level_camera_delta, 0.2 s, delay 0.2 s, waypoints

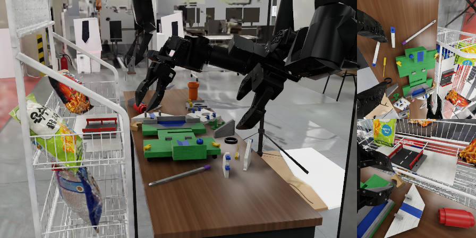R -125 346 1308, -46 84 -28, 70 54 47, 39. L 146 275 945, -42 77 49, 10 -49 86, 92. Camera 438, 0 29 96, 100 0 0

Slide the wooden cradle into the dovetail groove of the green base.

R494505504488526482498 L500500500499499500500
